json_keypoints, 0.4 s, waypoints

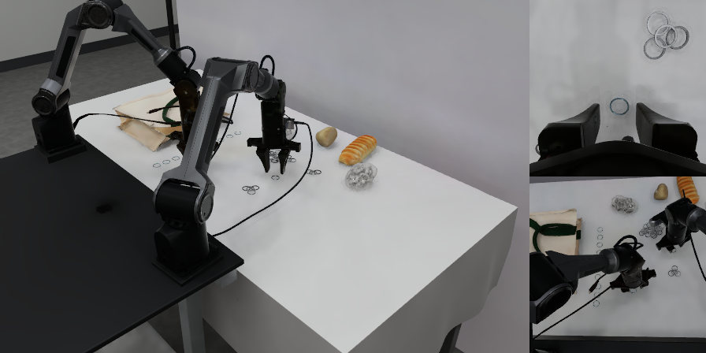R 414 -97 36, 3 -5 -100, -50 86 -6, 36. L 257 45 47, 1 -1 -100, -30 95 -2, 36. Camera -383 -967 727, 56 64 -52, 75 -66 0
{"right": {"points": [410.3, -91.0, 156.0, 427.8, -121.1, 37.8, 399.9, -72.8, 34.6]}, "left": {"points": [254.8, 46.3, 167.1, 248.0, 71.5, 46.6, 265.1, 17.7, 47.7]}}

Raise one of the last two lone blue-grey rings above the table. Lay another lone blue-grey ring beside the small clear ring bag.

{"right": {"points": [409.5, -92.7, 125.7, 427.2, -123.3, 7.5, 398.7, -73.8, 4.2]}, "left": {"points": [256.3, 50.4, 128.2, 247.6, 76.5, 8.0, 265.1, 22.6, 8.4]}}
